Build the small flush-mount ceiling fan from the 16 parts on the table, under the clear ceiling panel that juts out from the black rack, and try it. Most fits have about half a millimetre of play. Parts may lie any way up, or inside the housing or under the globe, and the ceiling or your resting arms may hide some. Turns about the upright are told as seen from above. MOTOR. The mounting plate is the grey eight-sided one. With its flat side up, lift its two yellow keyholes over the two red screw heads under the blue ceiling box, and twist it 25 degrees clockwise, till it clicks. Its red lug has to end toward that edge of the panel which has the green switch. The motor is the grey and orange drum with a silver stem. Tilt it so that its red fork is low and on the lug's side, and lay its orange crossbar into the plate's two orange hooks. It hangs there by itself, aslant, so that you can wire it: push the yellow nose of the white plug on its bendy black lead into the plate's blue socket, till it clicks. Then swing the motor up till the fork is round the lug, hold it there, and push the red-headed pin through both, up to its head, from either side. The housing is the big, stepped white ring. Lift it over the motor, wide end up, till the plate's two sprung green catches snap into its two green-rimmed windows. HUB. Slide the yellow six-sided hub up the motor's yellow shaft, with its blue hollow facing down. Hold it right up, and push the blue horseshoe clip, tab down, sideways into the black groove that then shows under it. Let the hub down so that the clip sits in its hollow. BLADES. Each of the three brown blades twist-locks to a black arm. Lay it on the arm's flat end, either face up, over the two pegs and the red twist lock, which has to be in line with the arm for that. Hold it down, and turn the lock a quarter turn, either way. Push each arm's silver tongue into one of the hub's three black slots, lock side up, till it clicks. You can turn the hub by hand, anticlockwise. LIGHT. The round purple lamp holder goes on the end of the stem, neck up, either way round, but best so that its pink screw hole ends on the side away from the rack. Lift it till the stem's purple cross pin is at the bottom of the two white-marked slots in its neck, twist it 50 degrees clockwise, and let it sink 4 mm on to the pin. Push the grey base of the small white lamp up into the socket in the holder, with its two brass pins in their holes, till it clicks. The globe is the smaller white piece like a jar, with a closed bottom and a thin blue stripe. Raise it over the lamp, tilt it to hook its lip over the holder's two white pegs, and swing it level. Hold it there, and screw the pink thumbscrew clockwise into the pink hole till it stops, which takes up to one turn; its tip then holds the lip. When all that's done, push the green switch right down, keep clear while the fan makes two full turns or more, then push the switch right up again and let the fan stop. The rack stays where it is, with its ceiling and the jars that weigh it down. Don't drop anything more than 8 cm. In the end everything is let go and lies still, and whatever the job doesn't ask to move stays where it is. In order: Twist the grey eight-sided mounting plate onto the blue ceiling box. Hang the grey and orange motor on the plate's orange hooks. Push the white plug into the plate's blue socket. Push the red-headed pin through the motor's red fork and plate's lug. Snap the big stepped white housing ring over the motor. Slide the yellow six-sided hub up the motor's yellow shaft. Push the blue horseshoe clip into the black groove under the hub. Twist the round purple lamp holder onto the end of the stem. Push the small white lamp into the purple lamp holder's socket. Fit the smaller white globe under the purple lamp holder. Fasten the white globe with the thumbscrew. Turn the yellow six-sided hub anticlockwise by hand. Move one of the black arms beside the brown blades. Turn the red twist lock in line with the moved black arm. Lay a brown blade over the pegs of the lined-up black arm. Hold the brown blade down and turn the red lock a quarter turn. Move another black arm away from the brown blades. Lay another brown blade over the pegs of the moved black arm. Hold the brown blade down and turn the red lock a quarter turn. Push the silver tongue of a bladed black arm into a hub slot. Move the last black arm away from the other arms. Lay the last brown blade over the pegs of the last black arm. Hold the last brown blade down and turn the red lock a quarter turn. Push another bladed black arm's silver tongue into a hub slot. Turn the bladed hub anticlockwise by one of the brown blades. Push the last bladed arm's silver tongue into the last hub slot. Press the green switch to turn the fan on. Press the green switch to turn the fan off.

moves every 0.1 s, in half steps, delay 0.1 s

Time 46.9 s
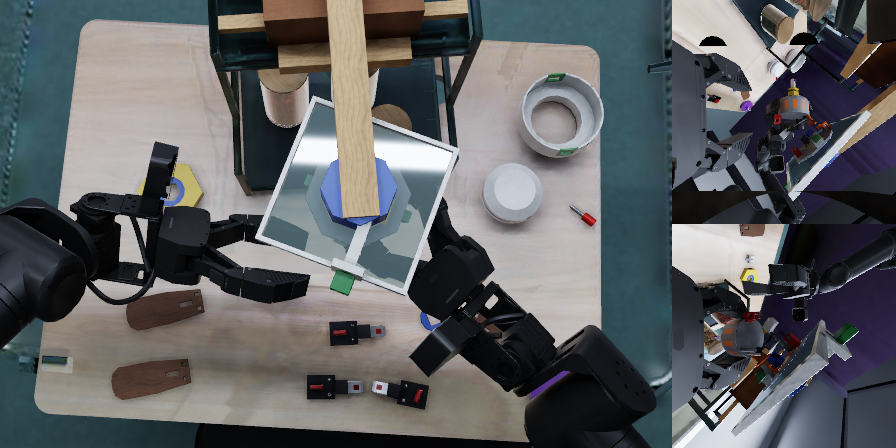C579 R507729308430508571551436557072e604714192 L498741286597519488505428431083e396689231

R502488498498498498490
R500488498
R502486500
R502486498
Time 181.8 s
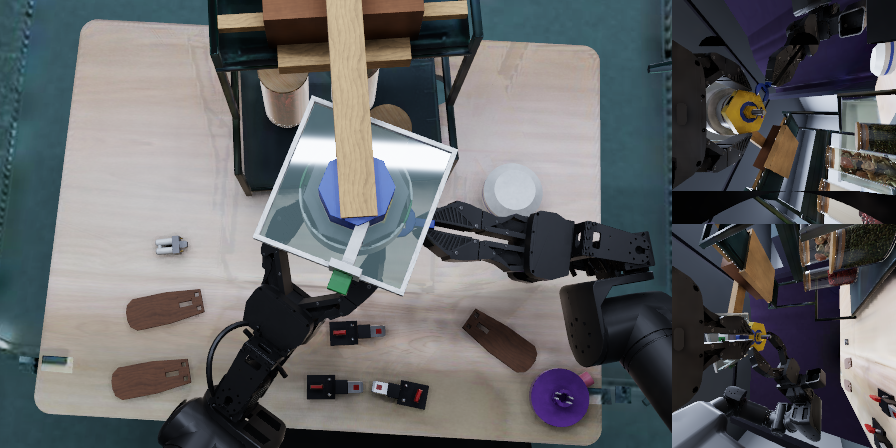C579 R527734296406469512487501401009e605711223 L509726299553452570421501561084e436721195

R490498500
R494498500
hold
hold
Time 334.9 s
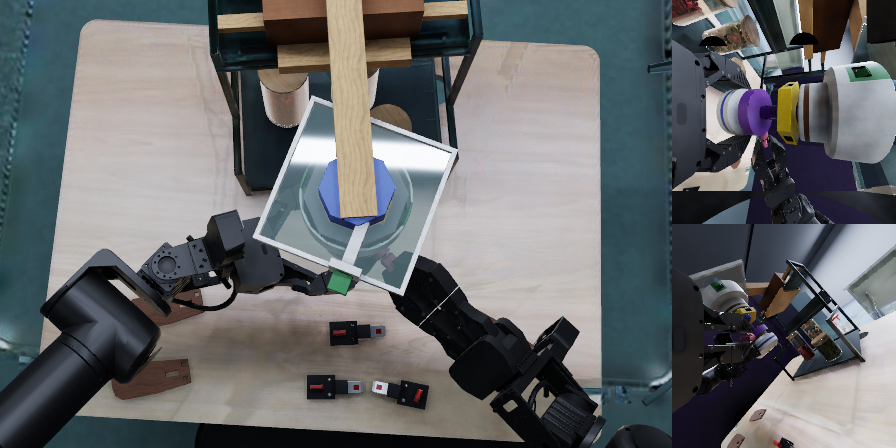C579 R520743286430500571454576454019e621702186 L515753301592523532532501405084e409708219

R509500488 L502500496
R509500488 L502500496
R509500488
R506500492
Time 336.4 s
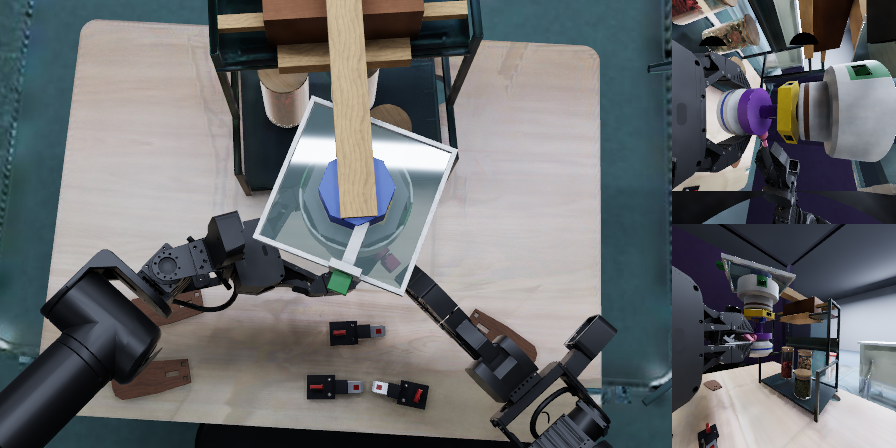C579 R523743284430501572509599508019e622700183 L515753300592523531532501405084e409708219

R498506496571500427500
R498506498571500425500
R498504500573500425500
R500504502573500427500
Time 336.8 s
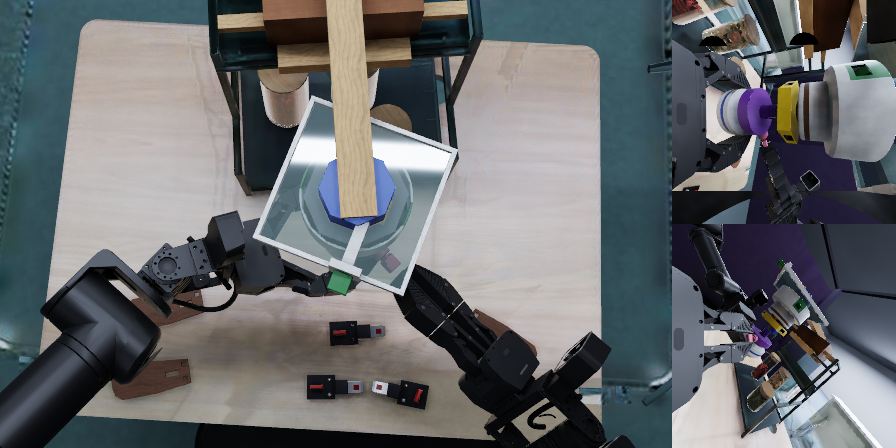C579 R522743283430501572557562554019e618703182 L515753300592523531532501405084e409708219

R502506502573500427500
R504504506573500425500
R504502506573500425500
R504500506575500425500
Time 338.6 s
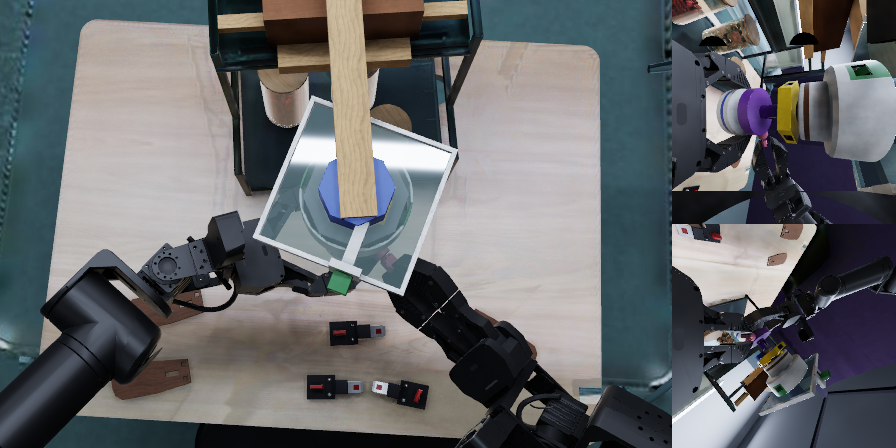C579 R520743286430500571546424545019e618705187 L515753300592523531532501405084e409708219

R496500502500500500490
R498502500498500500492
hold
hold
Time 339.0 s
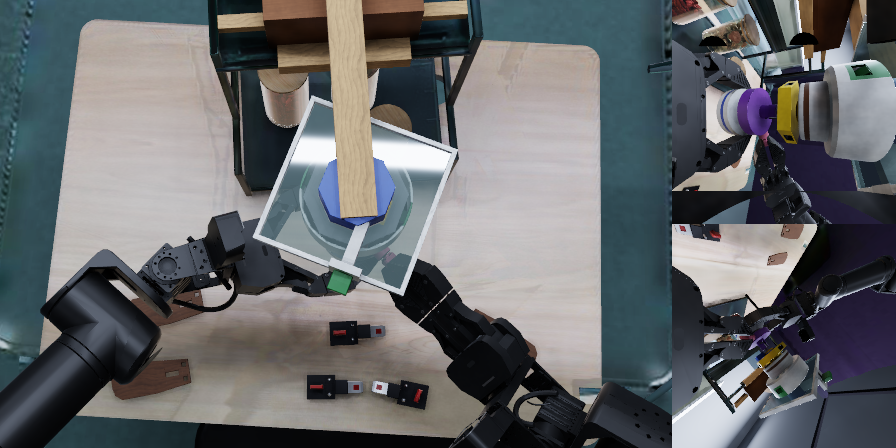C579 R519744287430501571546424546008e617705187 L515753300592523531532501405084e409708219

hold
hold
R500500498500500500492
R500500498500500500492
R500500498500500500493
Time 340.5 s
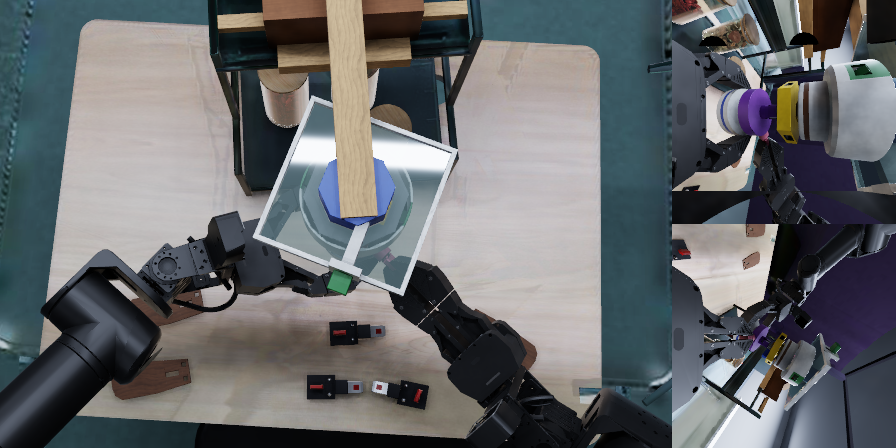C579 R519743286431501572565458563008e616706187 L515752300592523531532501405084e409708219

R498500500446500554493
R496500498467500533493
R498500498475500527493
R500500498475500527493
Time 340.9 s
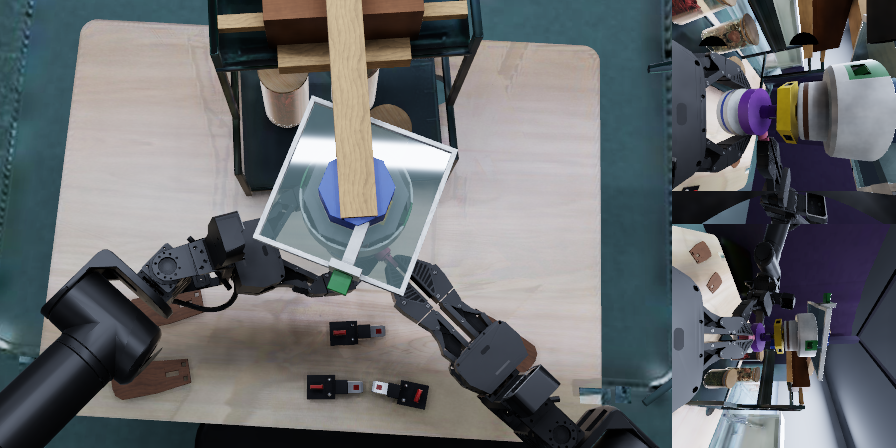C579 R519743286430501572572507569008e615707186 L515752300592523531532501405084e409708219

R500500500500500500493
R500500500500500500493
R502500502494500506493
hold
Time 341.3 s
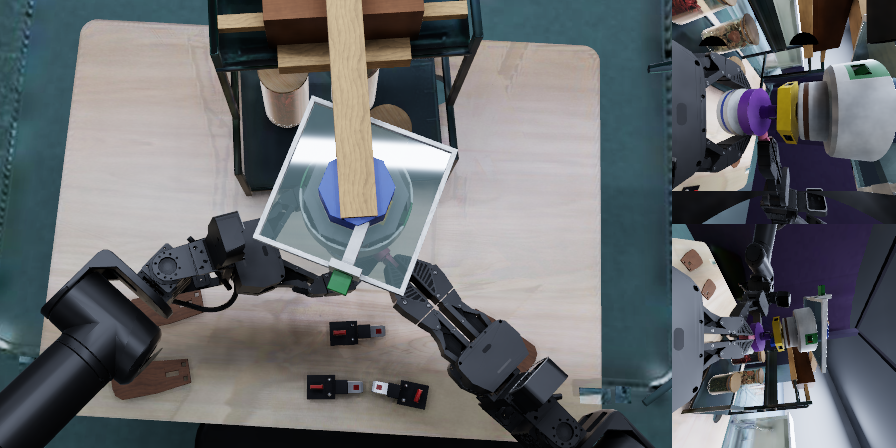C579 R519743286430500572571516569008e615707186 L515752300592523531532501405084e409708219

hold
hold
R500500500494500506493
R500500500487500515493
R500500500490500510493
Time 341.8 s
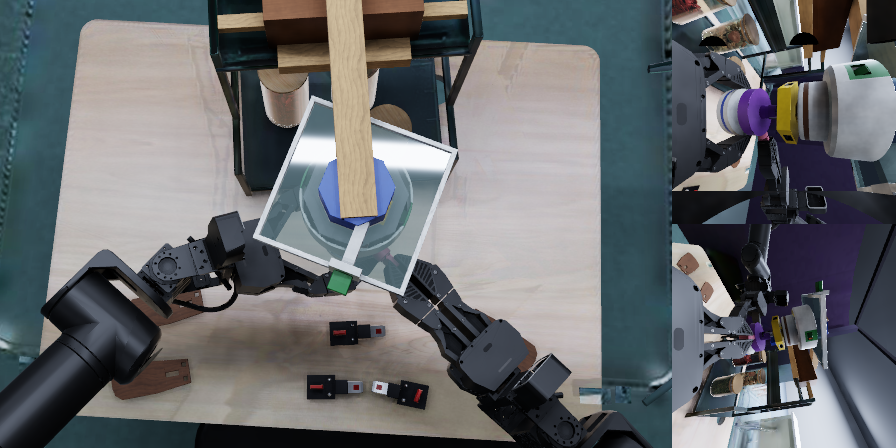C579 R519743286430500572570522568008e615707186 L515752300592523531532501405084e409708219

hold
hold
hold
R500502500502500498514
R502502500504500496500
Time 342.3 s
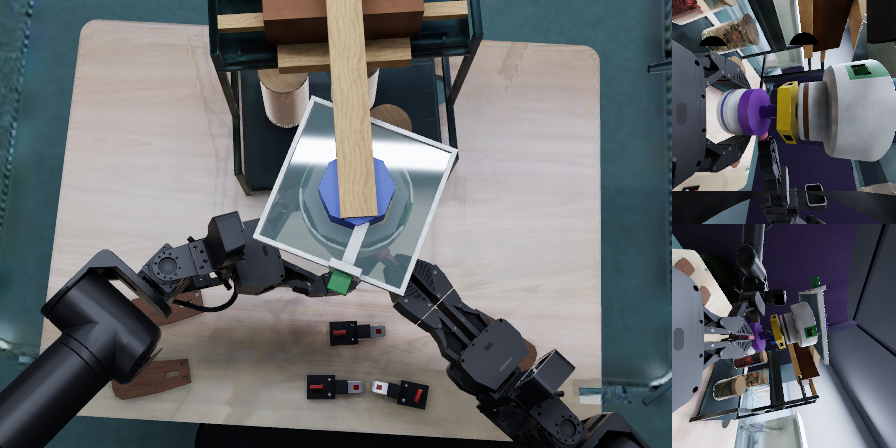C579 R519743286430500572569526567008e615706186 L515752300592523531532501405084e409708219

R502502500506500494507
R500500502506500494500
R512500493506500494500
R521500483504500496500
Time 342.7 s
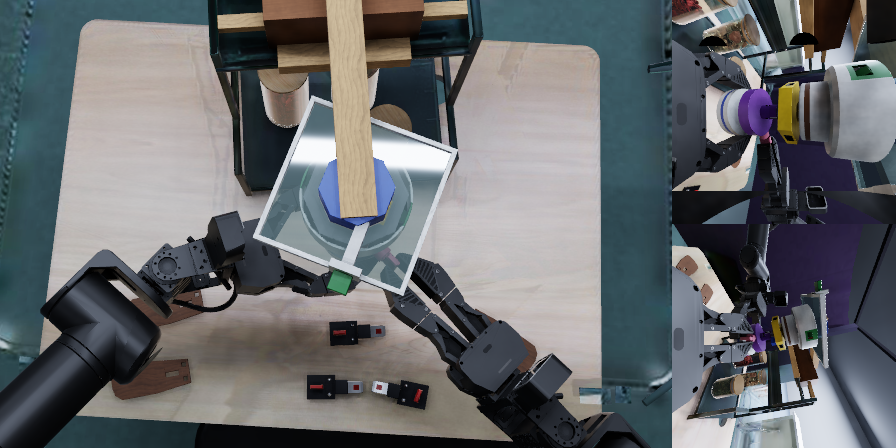C579 R519743286430500572570521568017e615706186 L515753300592524531532500405084e409708219

R517502485
R511500487
R513496487
R515498487
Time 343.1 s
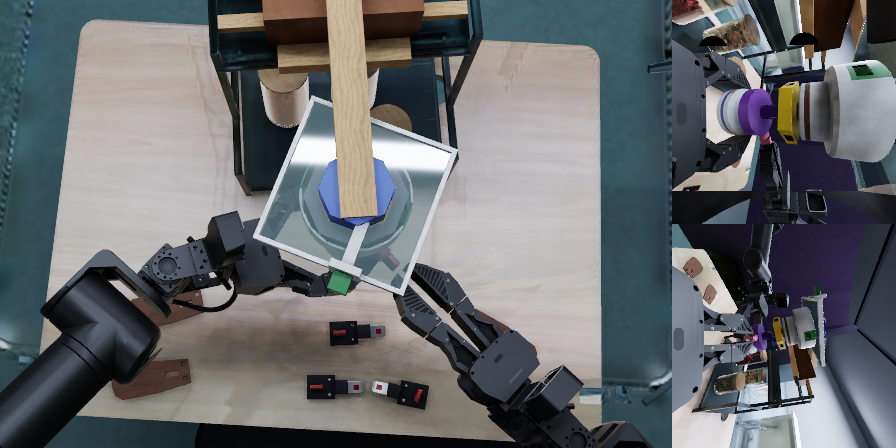C579 R522743283430500572570520568017e617704184 L515753300592524531532500405084e409708219

R511500487
R512498489
R512500489
R512500491
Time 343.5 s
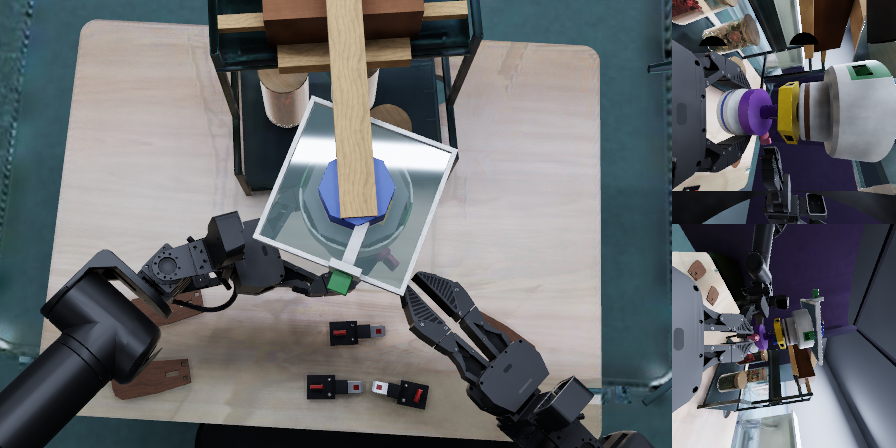C579 R525743280430500572570520568017e619703183 L515753300592523531532500405084e409708219

R508500494
R506500498
R502500500
hold
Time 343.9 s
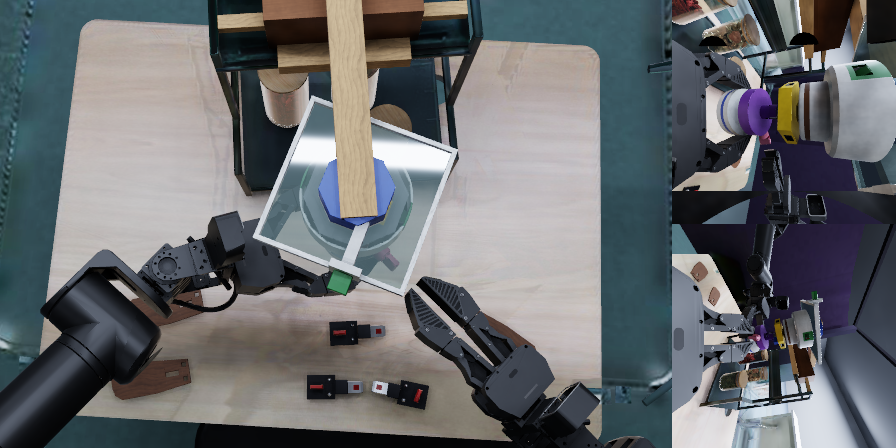C579 R526743279430501571570520568017e620702183 L515753300592523531532500405084e409708219

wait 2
L500504500
L500506500
L500506500
L500504500
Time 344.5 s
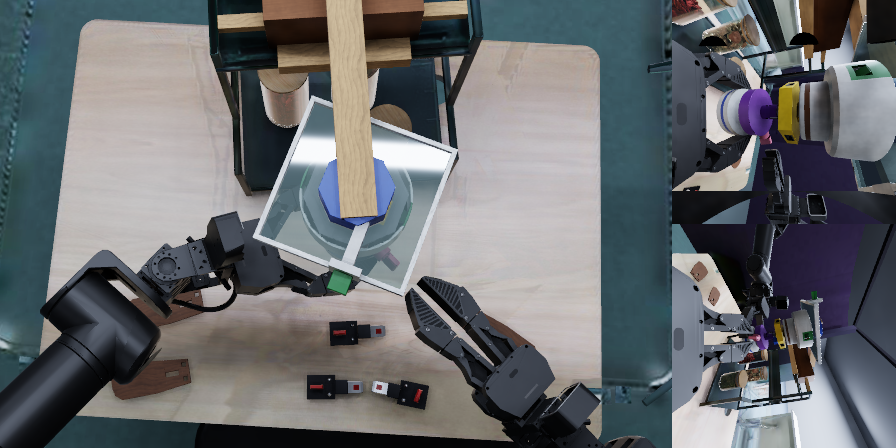C579 R526743279430500572570520568016e620702183 L515753300592523531532501405084e409708219

L500504500
L500504500
L500504500
L500504500
L500504500
L500504500
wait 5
R504490498514510499540 L500500500
R506480494528520501540 L500496500
R492478490528526501540 L500496500500500500514
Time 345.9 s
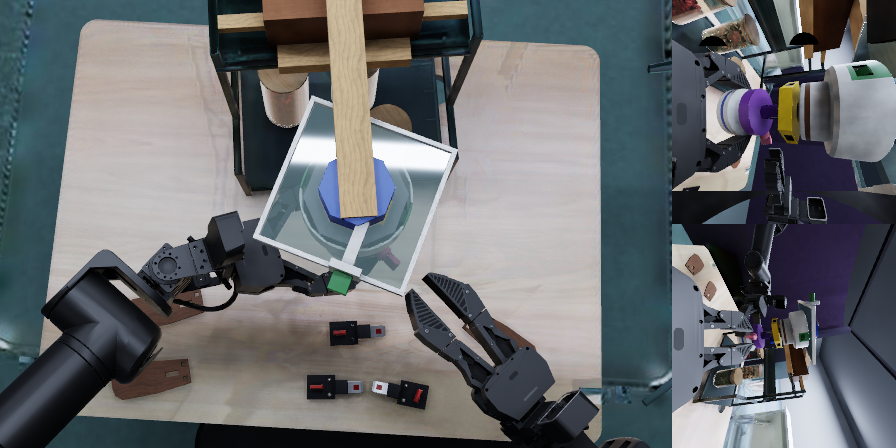C579 R527741279434495575574514566033e616704181 L515753300592523531532501405084e409708219

R484474497526528501540 L498496500500500500506
R470464503526530501540 L492494498500500500515
R464466510524532501536 L486492495500500498510
R457470518520534503522 L463482488502500498508
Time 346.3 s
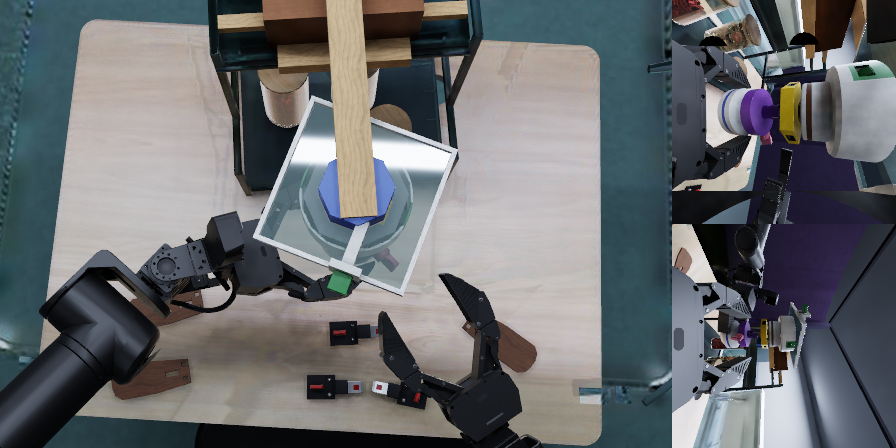C579 R522734279450479584586501552084e600711176 L514753300592524531532500405094e408707219

R455476528516536503511 L443476482
R458488538512534505500 L435474483
R466498542508530508500e426528551 L447476482
R474504535506524506500e457522558 L459480486
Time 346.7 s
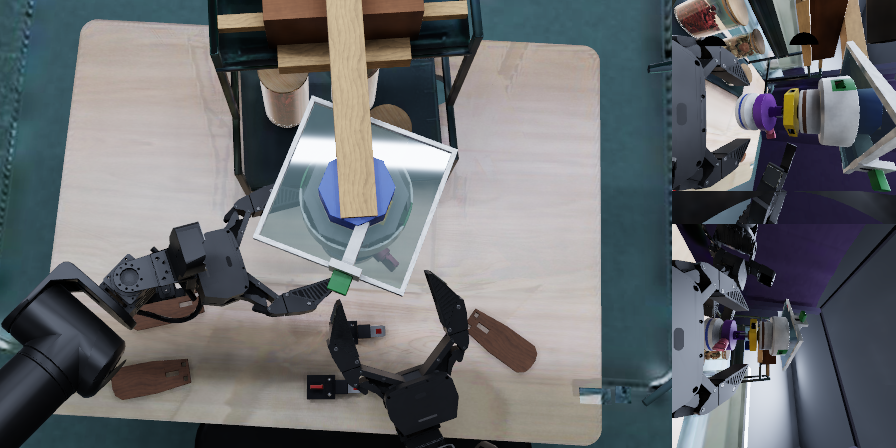C579 R514731284472468591596499529101e580717176 L504751296592524531532500405100e402702216

R477498517504508502500 L469482487
R488498505 L474482491
Re525504519 L478484493
Re531504525 L482484495
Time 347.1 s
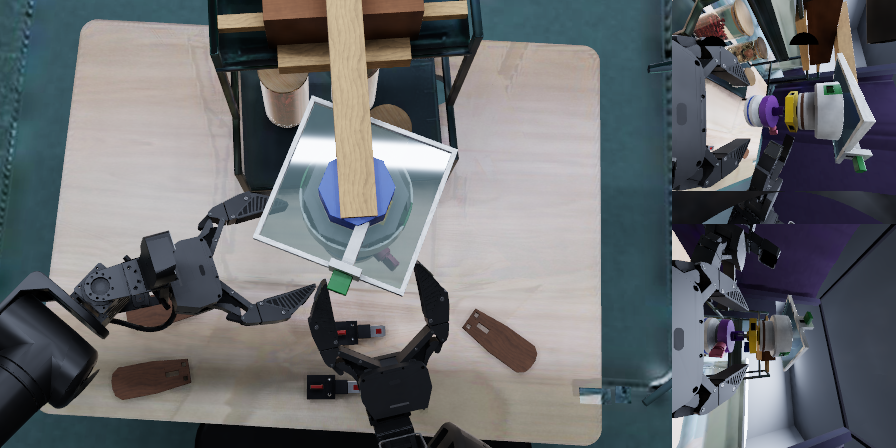C579 R512731287480466592598501521101e575719183 L497749294592524531532500405100e398697214

R494498498 L486486497
R496498498 L490486498
L492486498
Re523502523 L490486498
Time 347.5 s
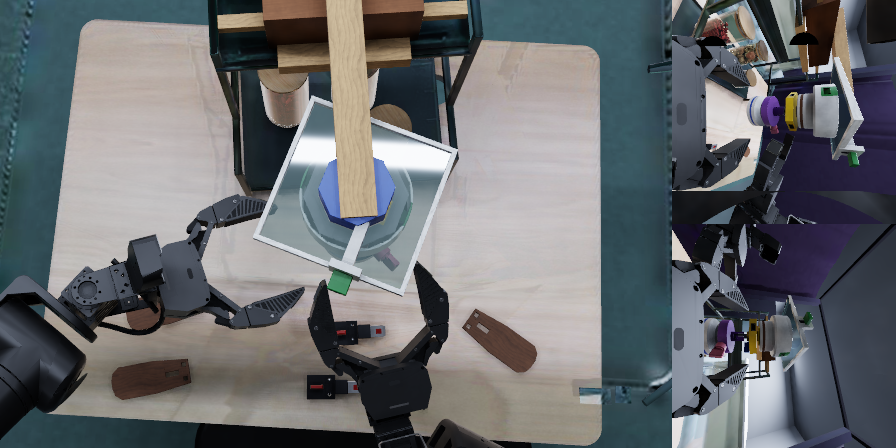C579 R511731287479466592598500522101e579720186 L494749293592524531532500405100e396695213

Re525502527 L492486498
R494496500 L492486498e498498490
R496498500 L494488500e500500490
L500490502
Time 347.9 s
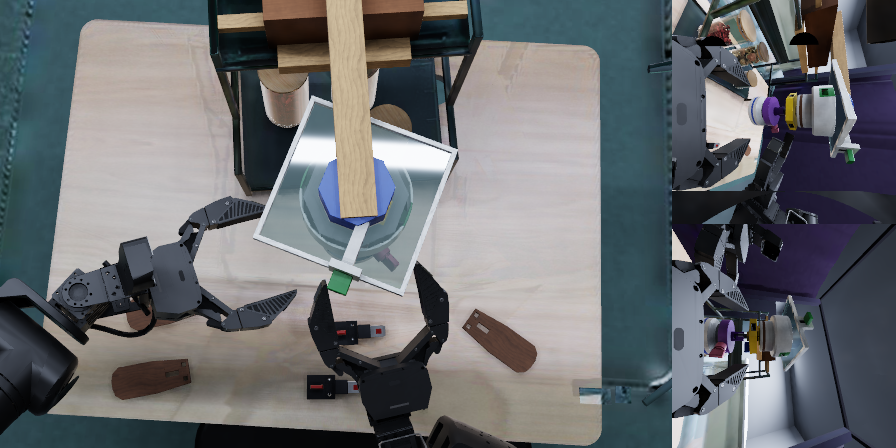C579 R511731287479466592598500522101e582720189 L492748292592524531532500405100e395694212

Re508500510 L502490502
Re508500510 L502490502
L502490502
L502490502
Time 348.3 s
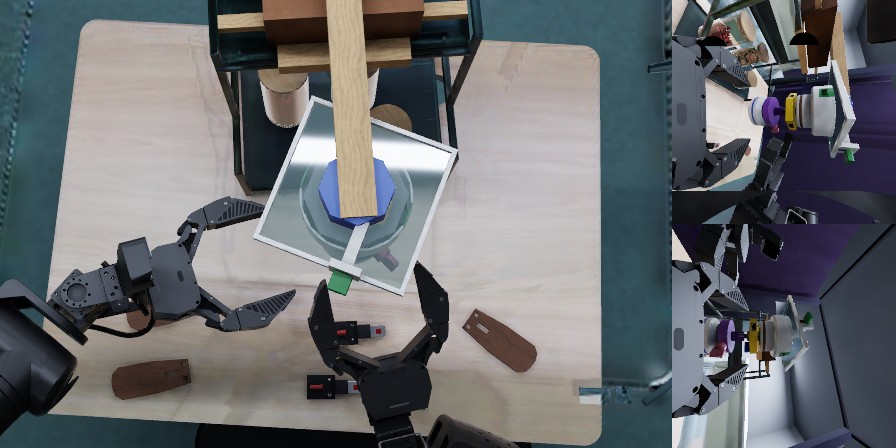C579 R511731287479466592598500522101e582720190 L492748292592524531532500405100e395694212

L502490502
L502492502
L500496502
L500498502
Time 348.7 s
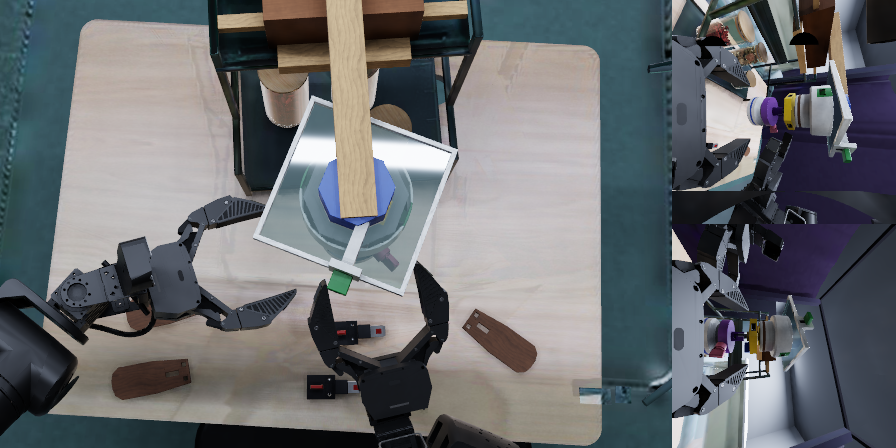C579 R511731287479466592598500522101e583720190 L492747292592523531532501405100e395694212

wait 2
R495494518498498498500
R490488536494496498500
R493486526
R495488522498498500500e515502525
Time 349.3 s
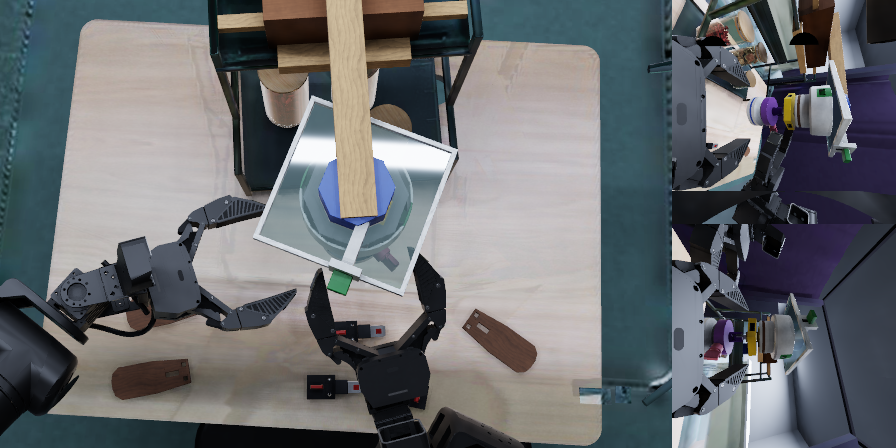C579 R510730291478468592597500524101e583720191 L492747292592523531532501405100e395694212

R491494524e517502529
R489486527500496498500
R493490514
R497494512
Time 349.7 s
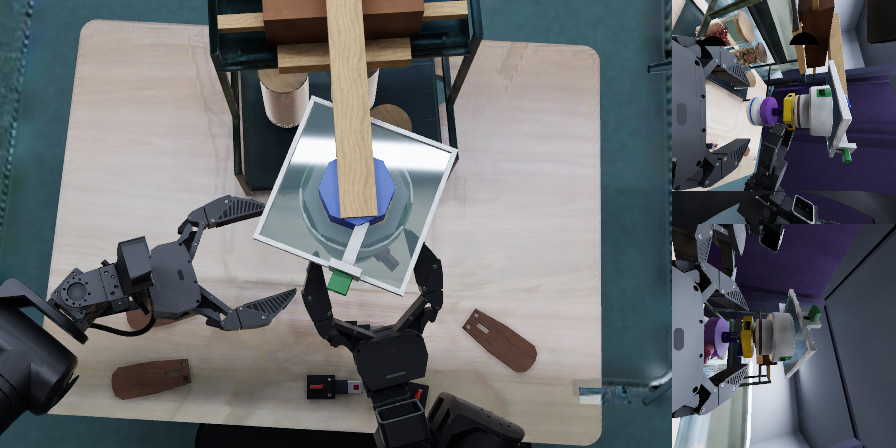C579 R509728296476470592597500525101e585720195 L492747292592523531532501405100e395694212

R495496512498498500500
R495494514e507500522
R495492514e509500524
R493492514502498500494
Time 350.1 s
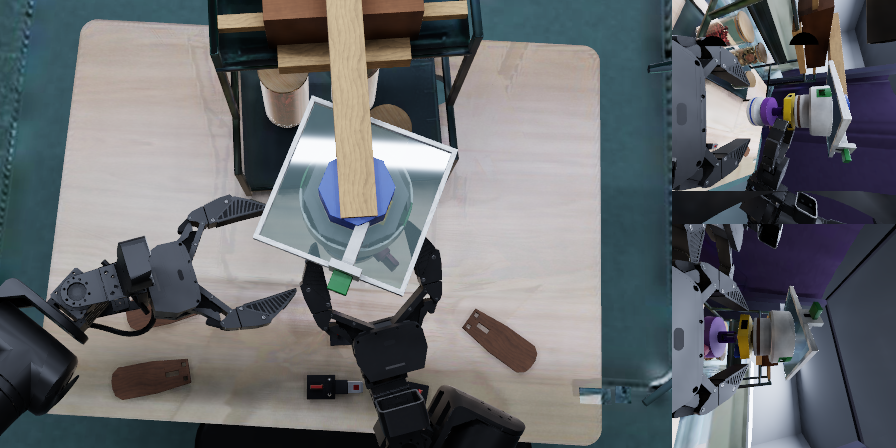C579 R508727299476471593597500525101e586720197 L492747293592523531532501405100e395694212

R495494512500498500494
R496498508500500500495
R498498504500500500493
R498500500500500500495e502500510
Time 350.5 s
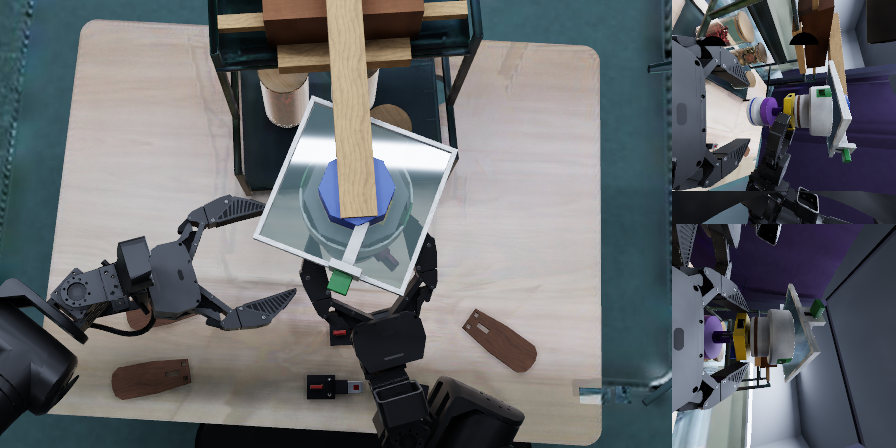C579 R508727301475471592597500526095e587720200 L492747293592523531532501405100e395694212

hold
hold
hold
hold
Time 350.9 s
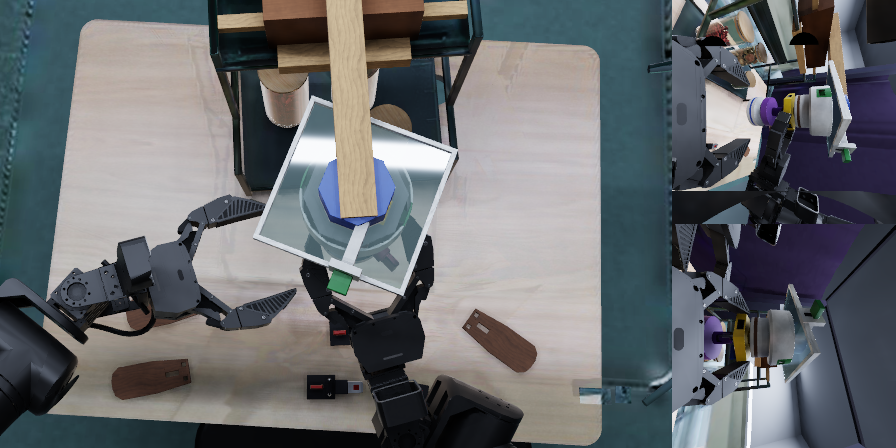C579 R507727301475471592597500526091e587720201 L492747293592523531532501405100e395694212

hold
R500500500500500500495
R500500500500500500495
hold
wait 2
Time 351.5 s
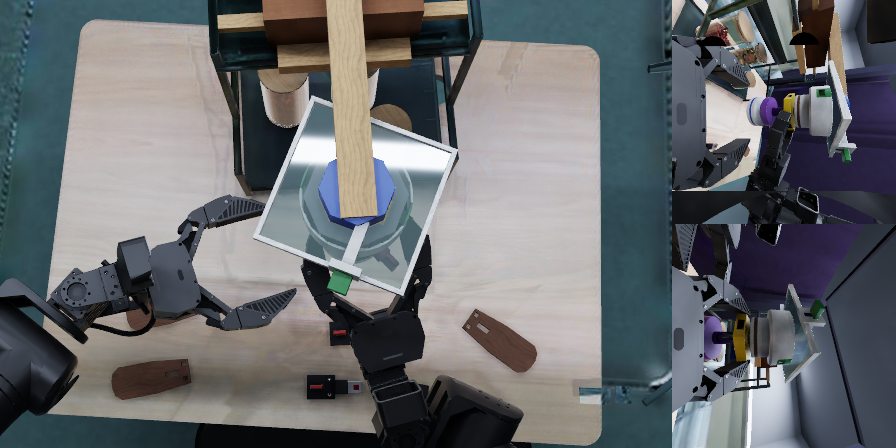C579 R507727301475471592597500526087e588720201 L492747293592523531532501405100e395694212

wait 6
R498500500500488500500
R498500500500474500500
R500498500502468500500
R498498498502470500500
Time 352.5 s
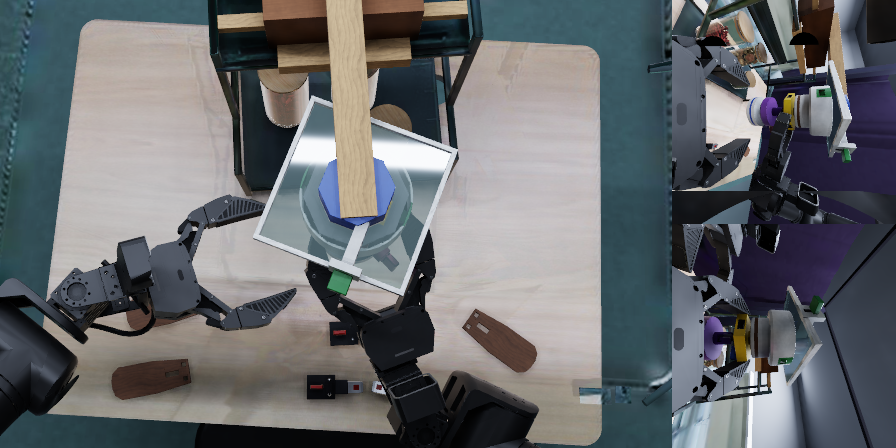C579 R507727300464471589593501537087e592719203 L492747293592523531532501405100e395694212

R498498498502470498500
R498500498502470498500
R498500498502468500500
R498500498500468500500
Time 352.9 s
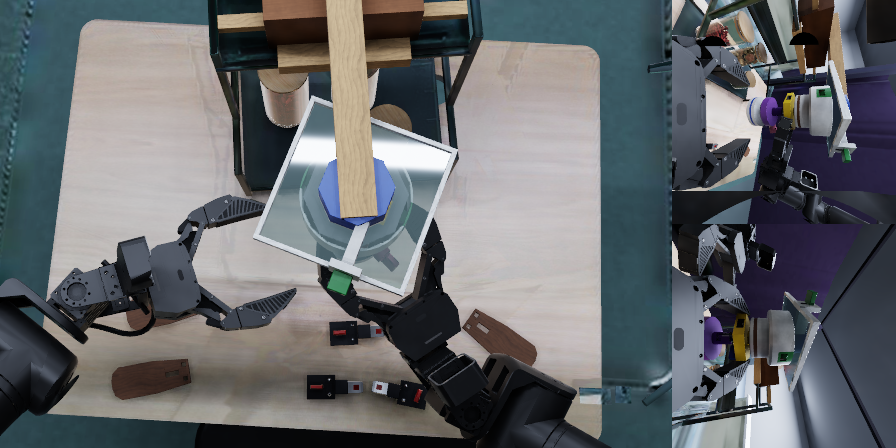C579 R506726300446471579582501557087e600716208 L492747293592523531532501405100e395694212

R498500500502470498500
R498500498502470498500
R498500498502470498500
R500500498502470500500
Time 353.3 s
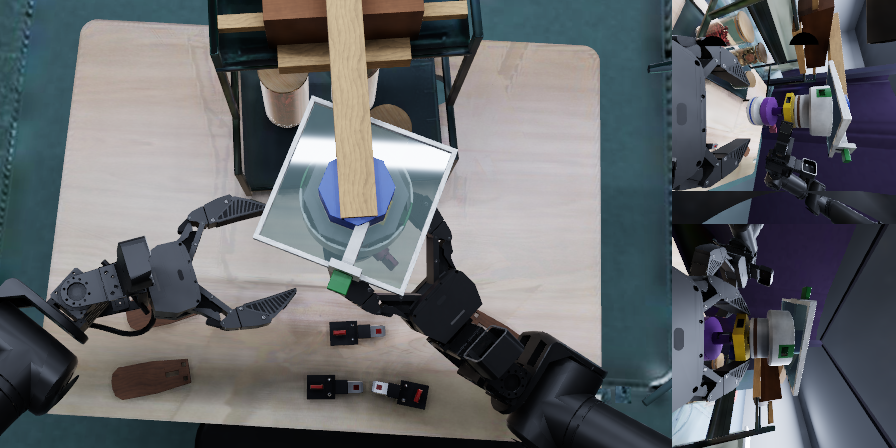C579 R506726300430471565568501574087e606713215 L492747293592523531532501405100e395694212

R498500498500470500500
R498500498500470498500
R498500498502468498500
R498500498502468500500
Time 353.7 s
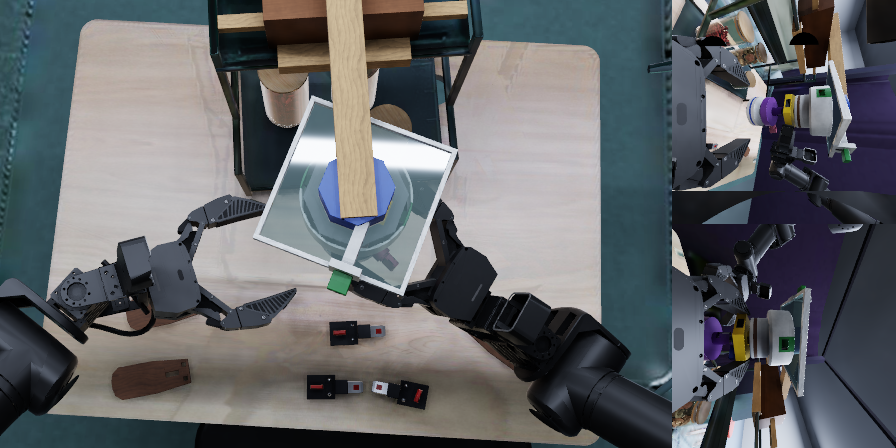C579 R505726299417471548550501587087e608710222 L492747293592523531532501405100e395694212

R498500500502470500500
R498500498502470500500
R498500500502482498500
hold
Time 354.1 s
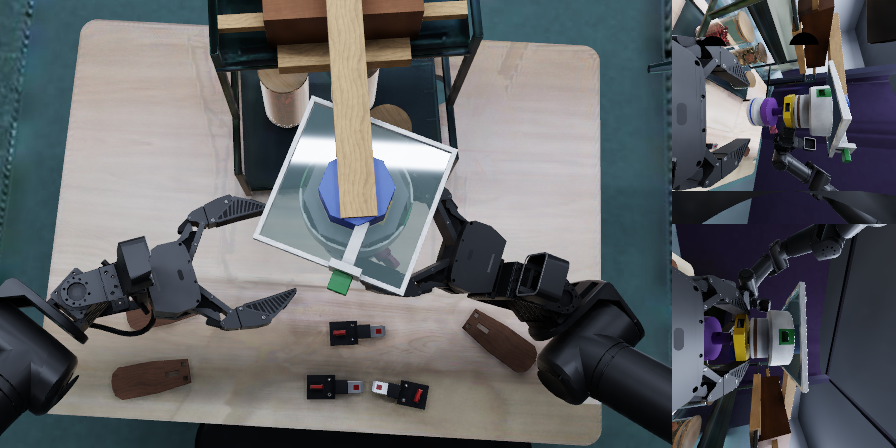C579 R505726298409470529531500595087e608708228 L492747293592523531532501405100e395694212

hold
hold
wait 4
R500500500500500500507
R500500500500500500507
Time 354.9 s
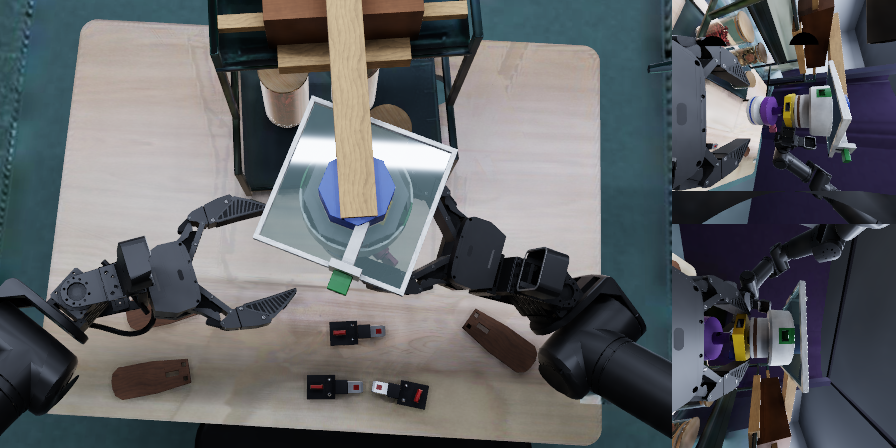C579 R505727299409471528530500596087e608708229 L492747293592523531532501405100e395694212

R500500500500500500506
hold
hold
hold
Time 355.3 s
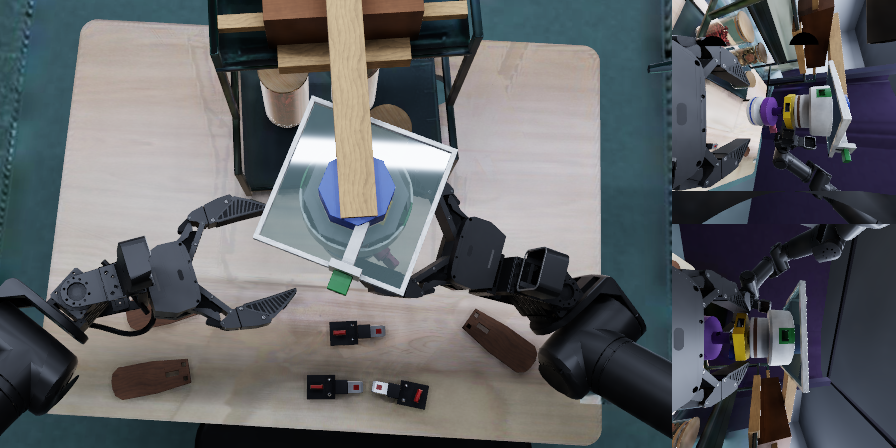C579 R505727299409471528530500596093e608708229 L492747293592523531532501405100e395694212

hold
R504500498500500500507
R510500498500500500507
R532500491500500500506
R549500484
R553504484
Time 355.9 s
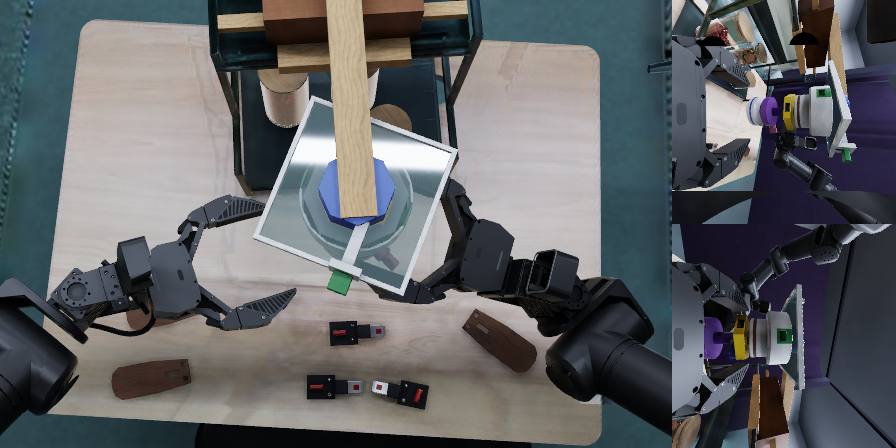C579 R509726297408471528529500596100e610707228 L492747293592523531532501405100e395694212

R543502486
R536500488
R522500493
R518500495
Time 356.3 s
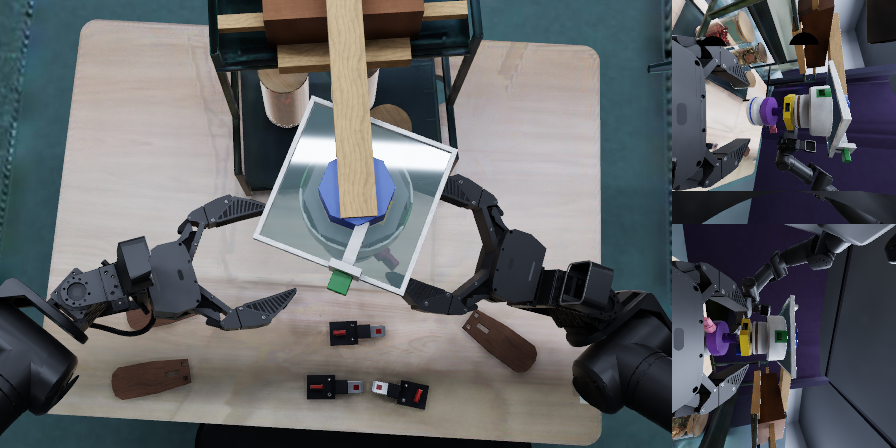C579 R517727295408471528529500596100e615705225 L492747293592523531532501405100e395694212

R518498495
R520500495
R516500495
R516500495
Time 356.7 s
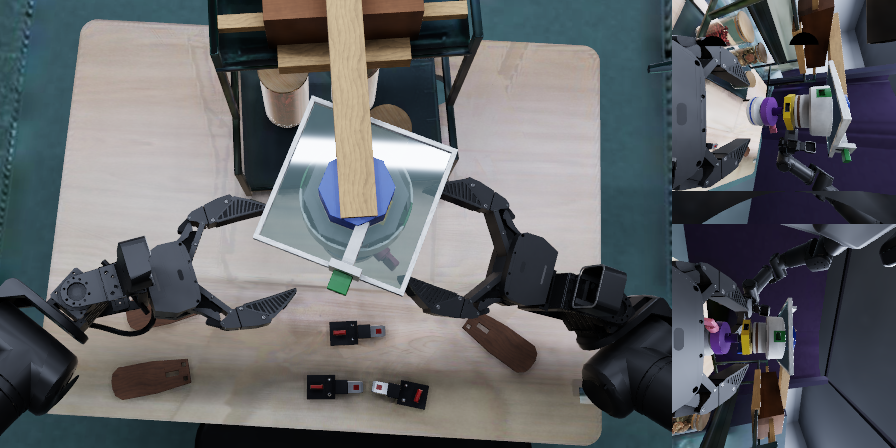C579 R520727294408471528529500596100e617704224 L492747293592523531532501405100e395694212

R516500495
R516500495
R510500498
R504500500
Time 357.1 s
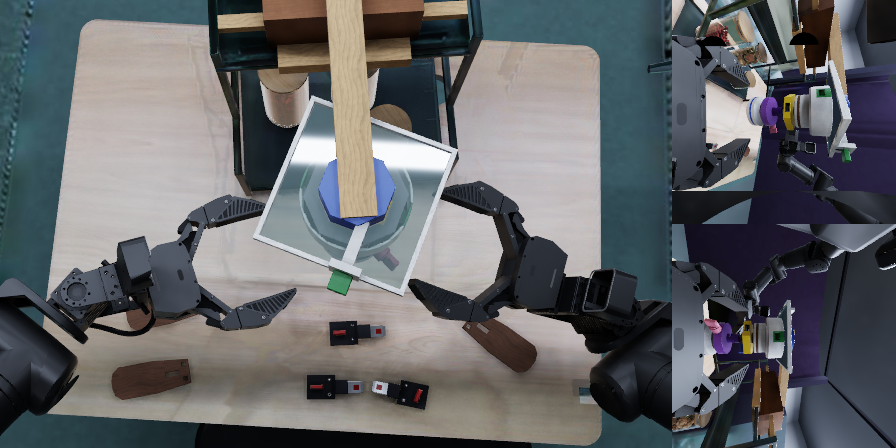C579 R523727293408471528529500596100e618703223 L492747293592523531532501405100e395694212

hold
hold
R507514486506496494465 L509520478502508506460
R515528469509490484465 L518540457503514512460
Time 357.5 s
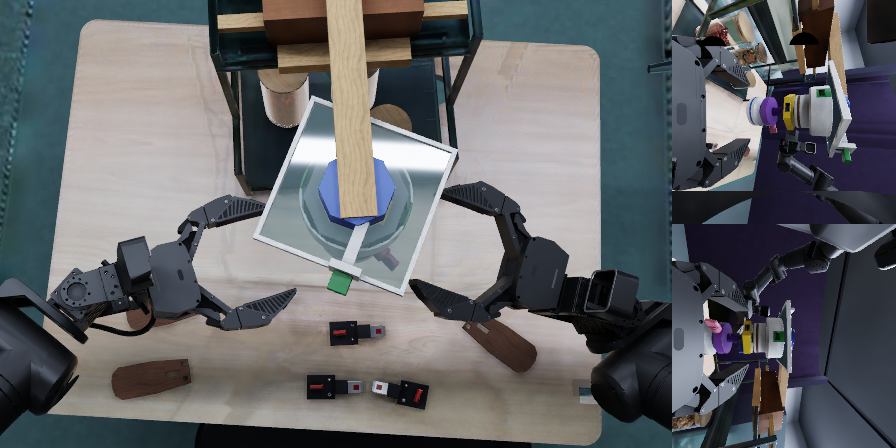C579 R523727292408471527529499596098e618703223 L492747292592524531531502405098e395694212

R517534467511488481470 L522544451503516514460
R517534469511486481460 L522546451501518514460
R513534467513486479463 L524546449501518514473
R515532471511488479471 L524544453501516514483
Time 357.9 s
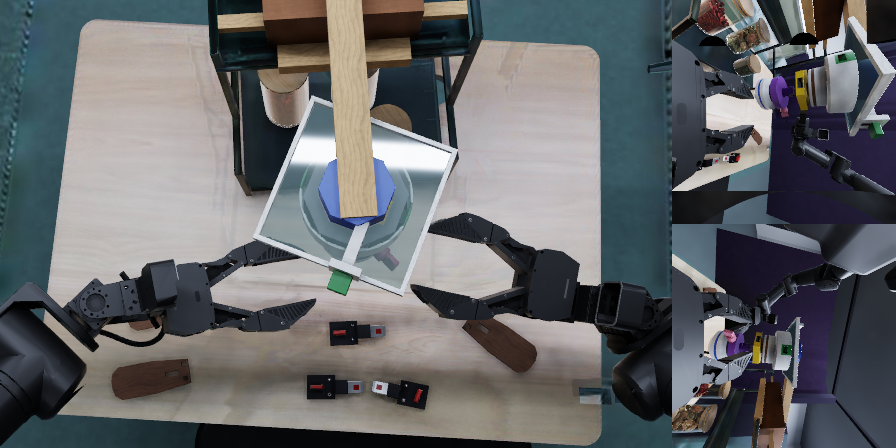C579 R526733285403481517519488597054e620701223 L496756283593532520519506402048e396696212

R513532475511488481485 L526544453501516512493
R511534471513486479495 L530544451499518512500
R509530474511488481500 L526544453499516512500
R511530477511488481500 L526542455499514512500
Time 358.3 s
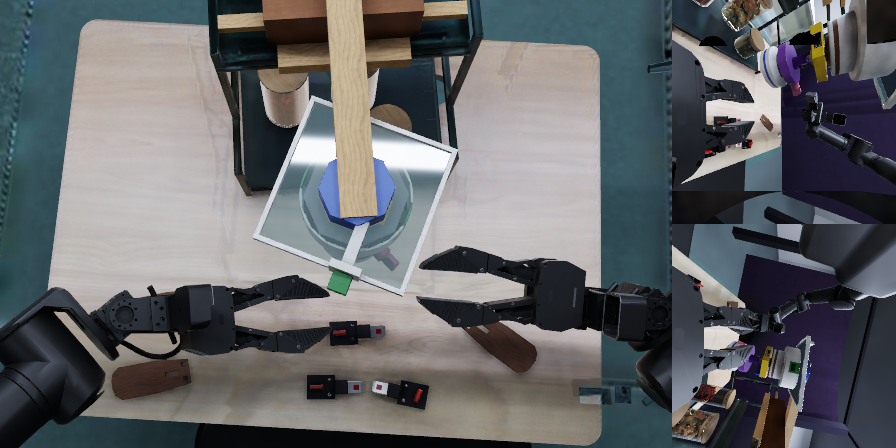C579 R527740279400494506507478597033e622699224 L501765273591541510507508401037e398698213

R509534476511486479500 L532544451497516512500
R509532480511488481500 L530540453497516512500
R509528480511488481500 L530540457497516512500
R507530478513486479500 L532544453497516514500e524524499
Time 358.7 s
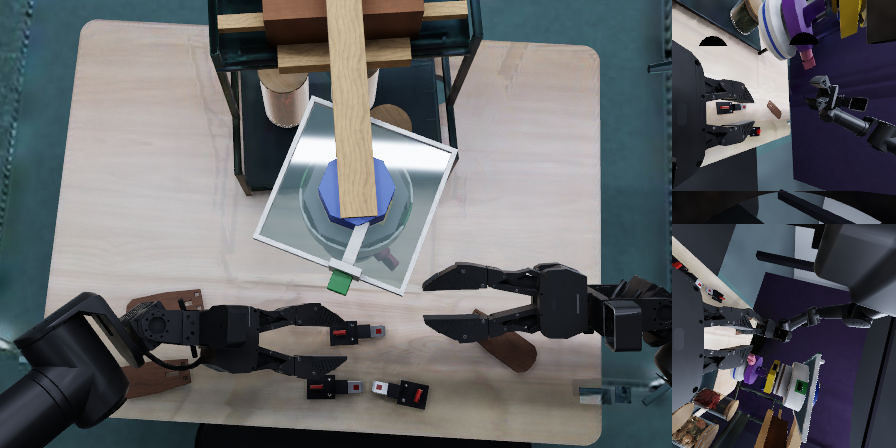C579 R529746274400507497495470595033e624696225 L506774264587549499496506400037e401701214

R507524484513488481500 L532540455497514512500
R505524484511488481500 L534538454495514512500
R505526482511486481500 L534544452495516514500
R505522484511486483500 L534538456497516512500
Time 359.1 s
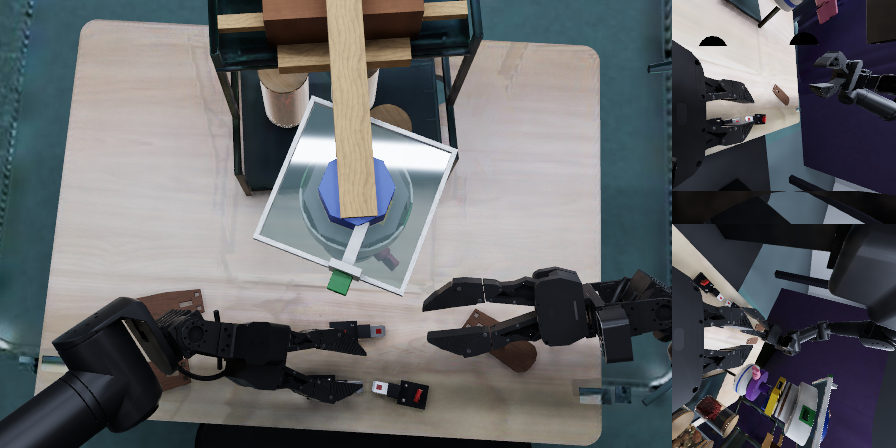C579 R530752269403522488481464591033e627693226 L512784255581558489485502401037e406706214

R505526482515484479500 L519520475496508506500
R505532478517482473500 L506508494
R503532480517480473500 L498504500
R503530480517480473500
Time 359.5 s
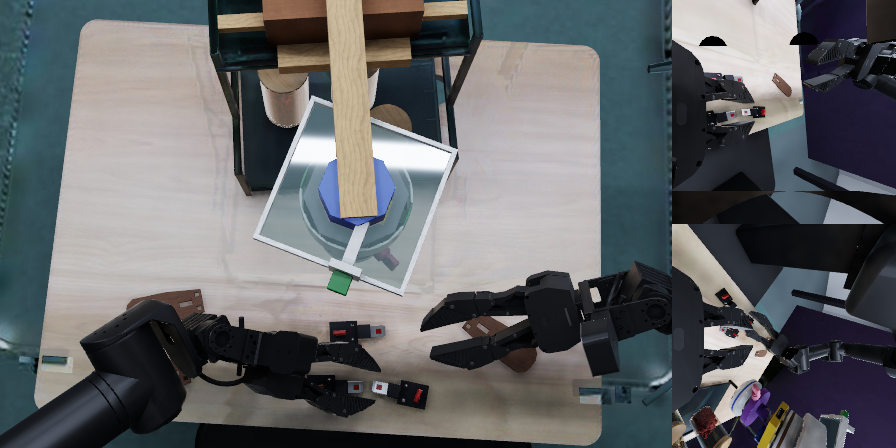C579 R531759264410539480464460584033e629690227 L516787251578561484480500402037e409708215

R501532480519480473500
R501530478519478473500
R501528476517478473500
R501528478517480473500
